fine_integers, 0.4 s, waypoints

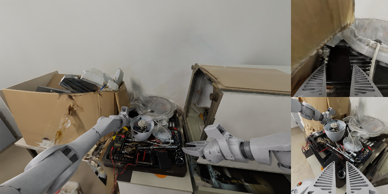R 435 -175 154, 55 50 -66, 67 -74 0, 30. L 817 153 19, 81 -14 -58, -17 -99 0, 78. Base. Camera 45 31 644, 88 0 -47, 0 -100 1
43463,-17524,15356,-24480,-9397,-11004,2999,81716,15264,1898,27097,-2266,14058,7780,0,0,0

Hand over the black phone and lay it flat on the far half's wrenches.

43415,-17828,15161,-24551,-9350,-10970,2975,81788,15178,2019,27071,-2282,14084,6760,-6,0,0
